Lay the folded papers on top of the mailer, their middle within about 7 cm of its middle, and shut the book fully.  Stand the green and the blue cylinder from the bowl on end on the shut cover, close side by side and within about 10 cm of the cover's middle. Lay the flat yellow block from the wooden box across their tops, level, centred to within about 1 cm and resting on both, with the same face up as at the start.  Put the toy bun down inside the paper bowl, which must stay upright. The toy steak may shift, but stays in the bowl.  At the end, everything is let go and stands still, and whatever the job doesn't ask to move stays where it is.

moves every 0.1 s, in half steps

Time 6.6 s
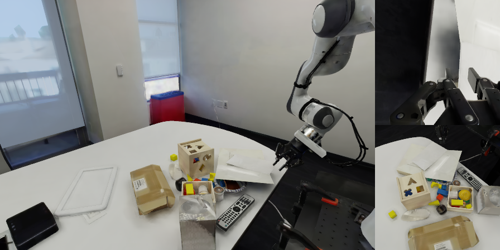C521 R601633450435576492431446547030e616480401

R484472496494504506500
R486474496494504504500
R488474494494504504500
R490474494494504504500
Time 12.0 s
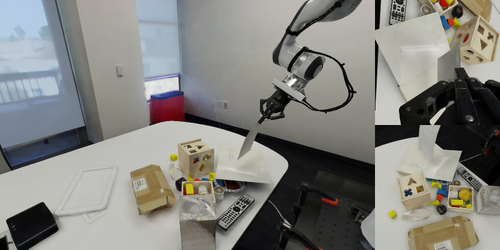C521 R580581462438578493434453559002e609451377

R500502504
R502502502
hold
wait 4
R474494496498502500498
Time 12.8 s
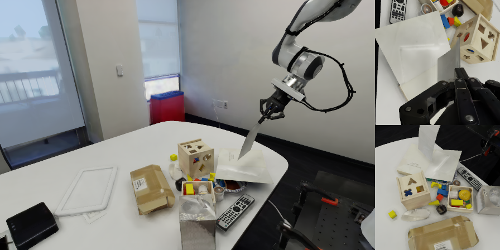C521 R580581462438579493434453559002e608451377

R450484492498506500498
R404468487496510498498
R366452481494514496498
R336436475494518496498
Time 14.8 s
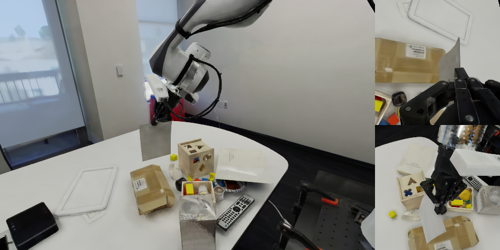C521 R461571441443580517462455581002e566461364

R366584505504516508498
R416608511502512506498
R452624510502508504498
R488628488500508504498
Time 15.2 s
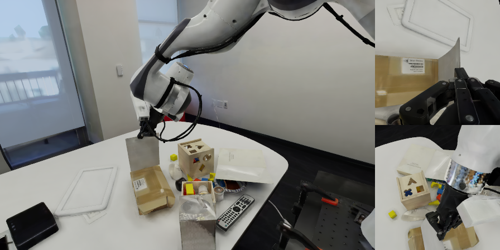C521 R449585438443579522466453582002e556473366

R506624462498506504498
R518616442498504504498
R523608432
R528606436
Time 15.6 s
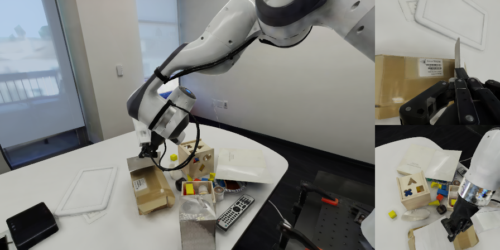C521 R451602428443579524467452581002e557484377

R532606444494502504498
R528604454
R524604456
R520592460
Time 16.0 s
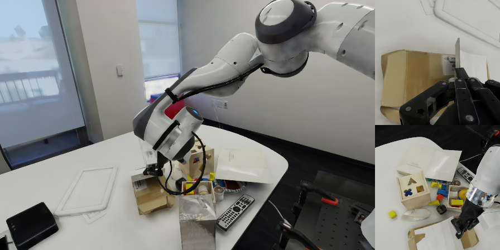C521 R455617420442579523467452581002e562499389

R514580464e506574522
R508562472e500552510
R508548480
R508530490498504500532
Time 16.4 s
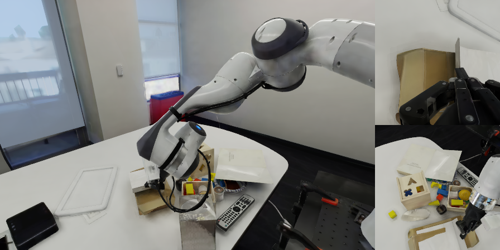C521 R456627415442578522467453582003e563507391

R508518498498504500532
R506508502498504500530
R504506506498504500521
R506506506498504500513
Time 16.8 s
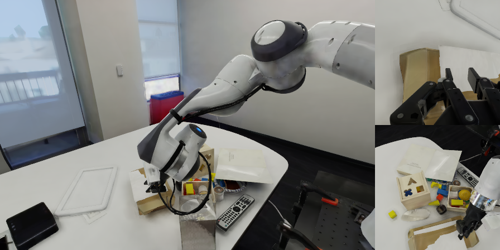C521 R456628415442578522468453582032e563508391

R506506506
R504506504
R504504504
hold
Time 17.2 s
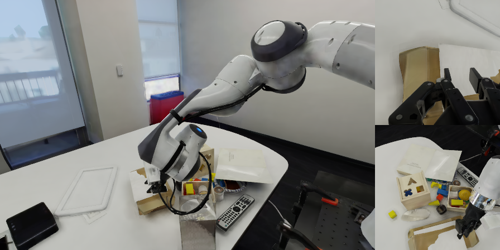C521 R457628415442578522469453583034e563508391

hold
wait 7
R504480490
R508458478
R520430464500494496516
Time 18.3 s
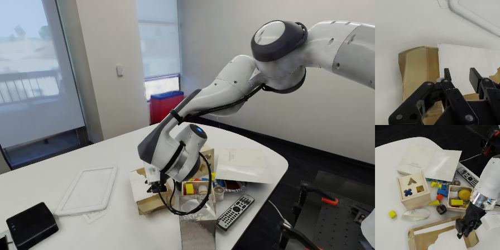C521 R457627415442578523469453582035e563507391

R534408454500488492516
R564400468500470478514e512320452
R590402483502456466505e503282410
R612416501504444456500
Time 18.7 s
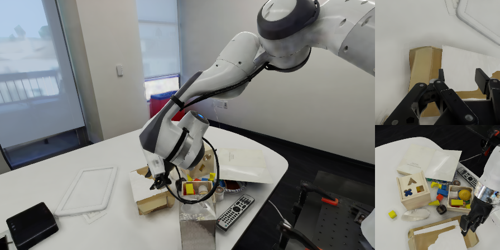C521 R462618412446583516454455576050e563491386

R602418511506454462500
R602414509506452460500
R582430495502462468500
R600436495502450460500
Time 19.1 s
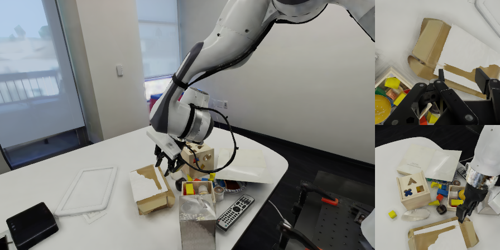C521 R473609417459591508430463561050e560470369

R614436501504438452500
R636442505504428444500
R644442505504424442500
R646454497504420442500
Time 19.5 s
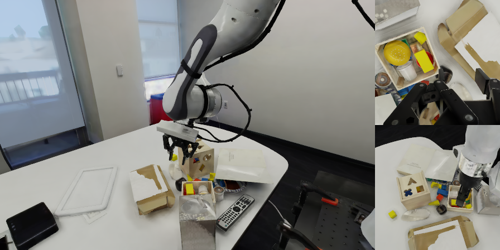C521 R490602421484599502406484529050e562461359

R644464493504416442500
R642482487504412444500
R640492483504408446500
R640506477504406446500
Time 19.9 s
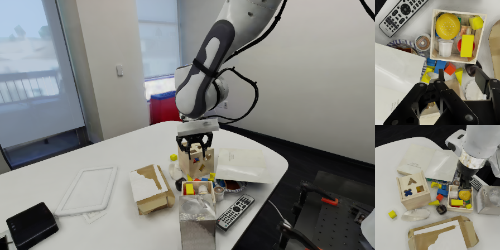C521 R510600423512599507402513486050e563458355

R642514473504404446500
R642522471502404448500
R642526469502402448500
R636528471502404450500
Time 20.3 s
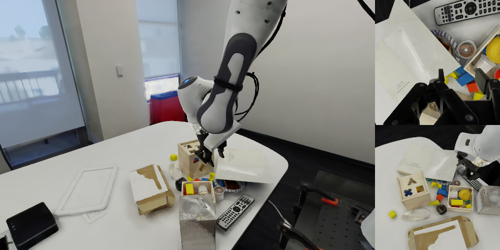C521 R531605422533592523427540445050e562457351

R630530473502406452500
R612542481504418456500
R596552489506428458500
R570562503510448464500
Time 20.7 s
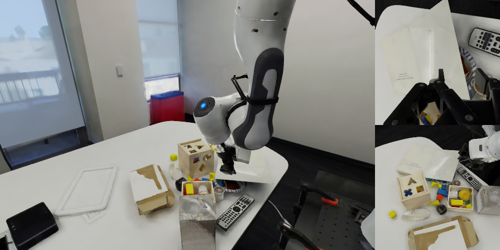C521 R547611420539582542466555424050e557460345

R548570514514464470500
R528564520514476478500
R516556524514484484500
R504536524510490490500
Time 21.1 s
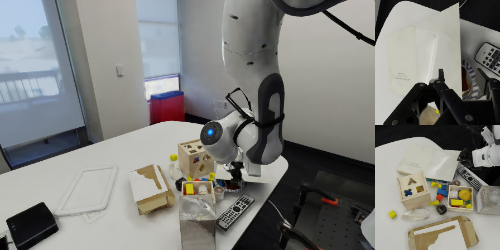C521 R553620421542575551482562424050e547470340

R498518520506494494500
R496506516504496498500
R496498510
R496496506
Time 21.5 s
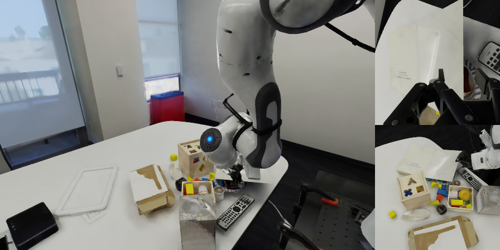C521 R553621422543573553484564425050e544474338

R498498504
hold
hold
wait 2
R510516510
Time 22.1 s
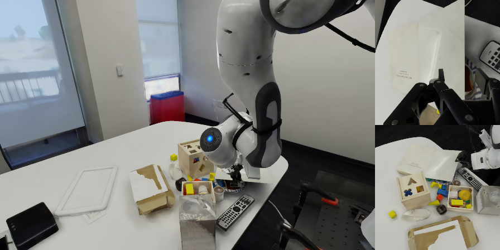C521 R553621423542573554485564425050e544474338

R520532522
R530548532
R536560540
R532560540
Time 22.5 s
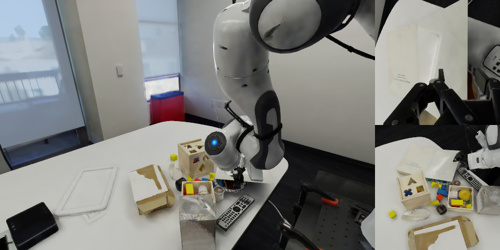C521 R557626426542573554485564425050e541480339

R526554538
R516522530496500500500
R506492524494500502500
R500468520492500502500
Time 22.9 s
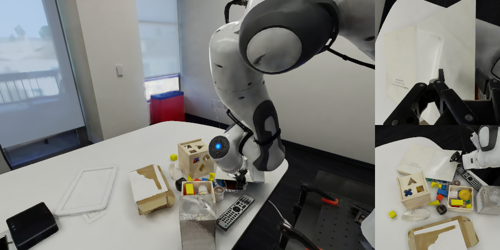C521 R560630431543573554485565425050e539485342

R500452518488500504500
R500438518482500504500
R504426518478500506500
R514416522472500508500
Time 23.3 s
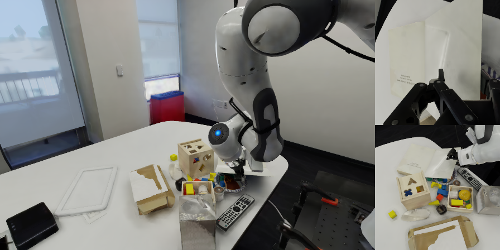C521 R559624436540576551485561422050e544478348

R520410526468500510500
R528404538462500512500
R534400548458500516500
R540402566454498522500
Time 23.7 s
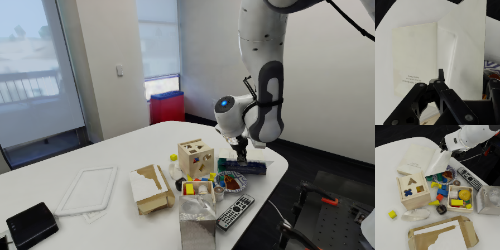C521 R563613445535585539484547413050e560465361

R543402578454496526500
R547416592456494530500
R547428600458492534500
R547454600460492536500
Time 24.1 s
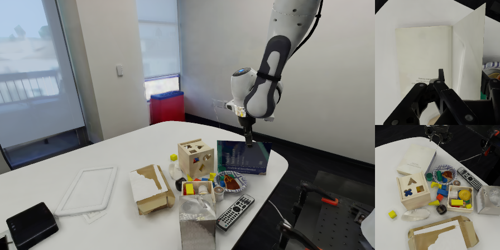C521 R572603460521595521479525405050e585456376

R545474600460492536500
R543502594458494538500
R537524590458494542500
R527550594460496542500
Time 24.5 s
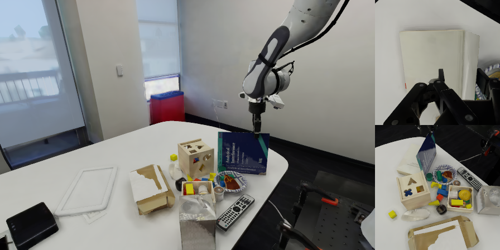C521 R583601474505600503478504403050e602460386

R521568598464496542500
R513582600470498538500
R505590602474498536500
R497592594480498532500
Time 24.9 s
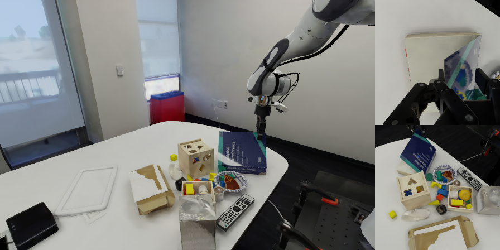C521 R591613486492599489478487403050e612477399

R493590586484498530500
R489584572488500526500
R486578562490500524500
R484570552492500520500
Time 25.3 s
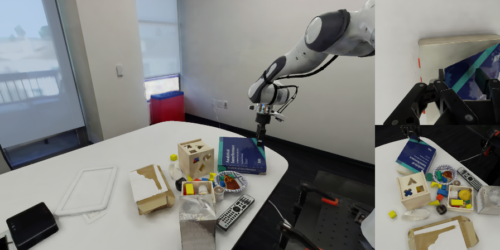C521 R594627495486598484478481404050e615495407

R484564546494498518500
R484546548496498518500
R486540554500498516500
R488516560504498514500
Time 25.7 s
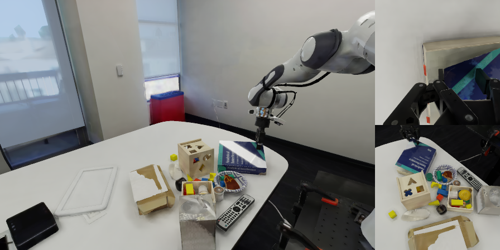C521 R595633497483596477479474406051e615507409

R489492568508500514500
R491474568512500512500
R490462564512500512500
R488466548510500510500
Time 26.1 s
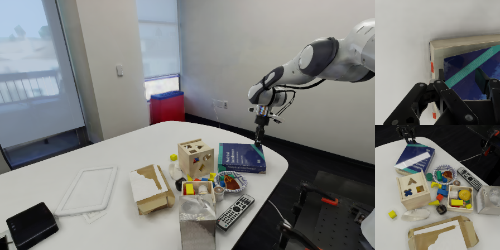C521 R596631503482596480479477405050e615512410

R484476526506498510500
R482484514502498510500
R482488508500498510500
R482488508500498510500
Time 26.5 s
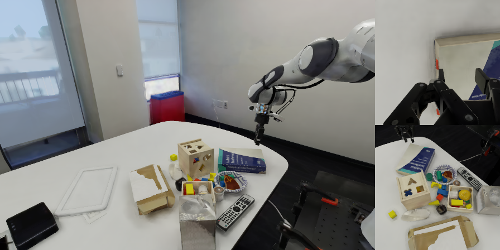C521 R596630505482597482479478405050e615513410

R482488508500498510500
R482488504500498510500
R486490500498498508500
R492494498498498506500
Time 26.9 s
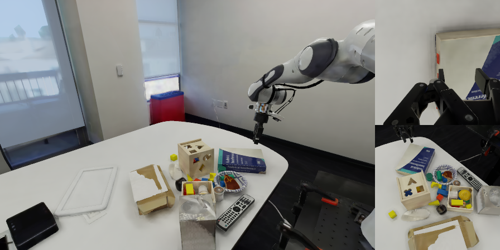C521 R594629506479596482480478405050e615513410

R496498498
hold
hold
hold
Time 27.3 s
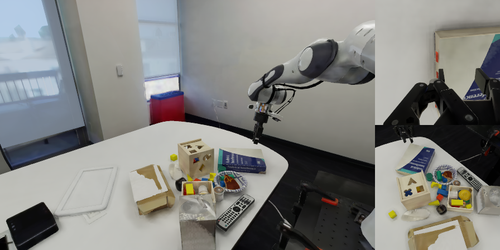C521 R593629506478596481481477405050e615514410

hold
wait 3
R498474498
R496450494
R482430476506496500481
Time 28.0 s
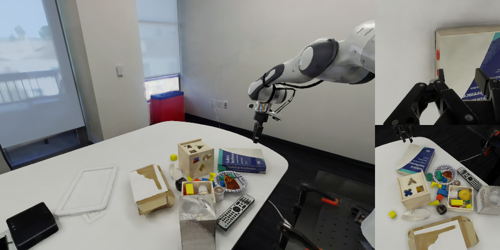C521 R593626507478596482481478404049e615511409

R470416454512492500481
R445426418522484502485
R453444408520486500493
R439456370526480500500
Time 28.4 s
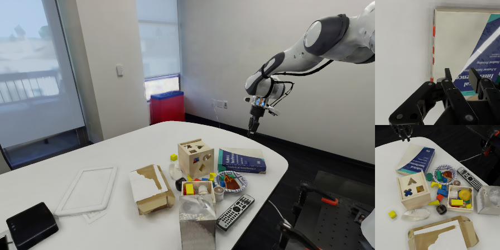C521 R584618504476597491488488401032e615496407

R427472341530474504500
R413476321536470508500
R413488307530468514500
R419498305524468520500
